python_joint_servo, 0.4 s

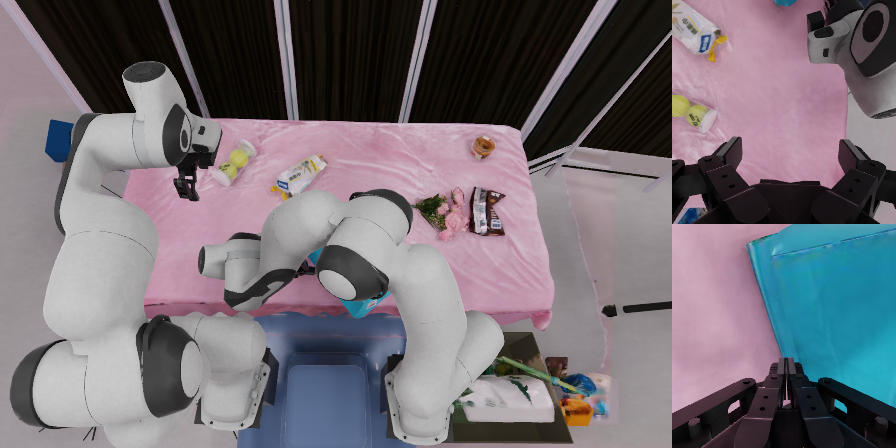R joints 43 34 23 -117 -41 97 32, 278 73 59, 21 -75 -62, 17 -60 78, 1. L joints 3 -33 7 -138 4 104 54, 366 329 370, -3 0 -100, -100 1 3, 85. Camera -147 -28 1199, 46 3 -89, 7 -100 1
right.servo_j([0.753, 0.588, 0.401, -2.035, -0.713, 1.685, 0.551])
right.gripper.move(0.001)
left.servo_j([0.057, -0.571, 0.119, -2.403, 0.074, 1.810, 0.938])
left.gripper.move(0.085)

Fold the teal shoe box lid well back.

right.servo_j([0.849, 0.737, 0.332, -1.924, -0.750, 1.608, 0.590])
